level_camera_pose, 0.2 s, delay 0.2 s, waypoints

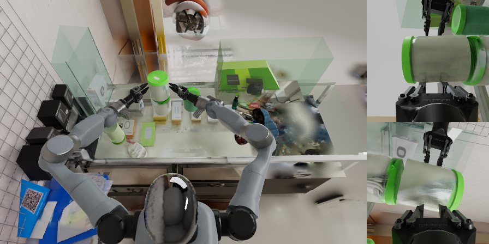R -96 980 882, -84 -10 53, 0 -98 -18, 31. L -231 976 881, 63 6 78, 0 100 -8, 30. Camera 1196, -2 84 54, 100 2 0
R476745471416490553500402482031 L442744470563506578500600492030

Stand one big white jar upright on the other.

R473747467414485550501404473030 L446746467566509575500599489030
